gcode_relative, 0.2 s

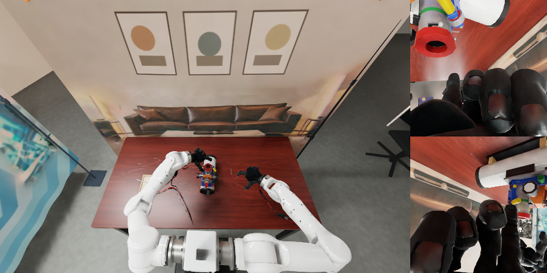R 411 -247 247, -13 41 -90, -94 -34 -2, 73, tips -78 -108 163, -52 -199 171, -30 -151 102, -14 -149 95, -2 -130 70. L 513 22 271, -17 -31 -93, 81 -58 4, 73, tips -57 113 204, -34 196 198, -1 133 118, 2 131 100, 14 126 83. Camera -71 -30 1282, 63 4 -77, 4 -100 -2

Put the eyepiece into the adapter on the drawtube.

T1 G91 G1 X0.0 Y0.0 Z0.0 A0.0 B0.0 C0.0 S75.0
T2 G91 G1 X-8.4 Y18.5 Z0.5 A0.0 B0.3 C1.1 S75.1
